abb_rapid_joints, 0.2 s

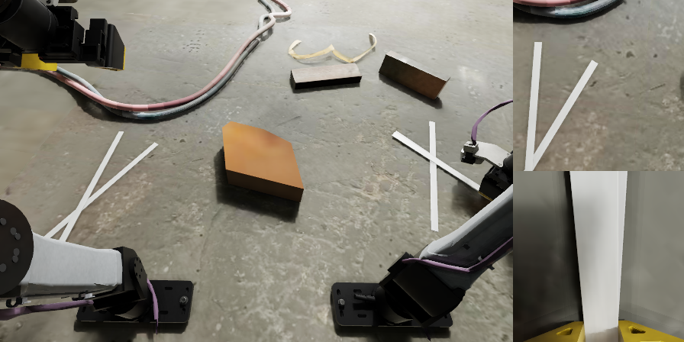R joints -50 118 80 -53 0 -92, 238 -518 12, -1 0 -100, 66 -75 0, 14. L joints 14 77 99 -83 7 13, 279 277 312, 49 -1 -87, -1 -100 0, 94. Camera -85 3 549, 57 2 -82, 2 -100 -1
T_ROB_R: MoveAbsJ [-50.2,117.8,80.4,-52.8,0.3,-91.7], vmax, fine, tool0;
T_ROB_R: g_MoveTo 14.0;
T_ROB_L: MoveAbsJ [13.9,77.4,98.8,-82.8,7.2,12.5], vmax, fine, tool0;
T_ROB_L: g_MoveTo 94.4;

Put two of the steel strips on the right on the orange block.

T_ROB_R: MoveAbsJ [-49.9,114.5,85.5,-62.0,0.3,-91.8], vmax, fine, tool0;
T_ROB_R: g_MoveTo 0.0;
T_ROB_L: MoveAbsJ [22.9,79.6,94.0,-85.0,9.0,23.1], vmax, fine, tool0;
T_ROB_L: g_MoveTo 79.9;
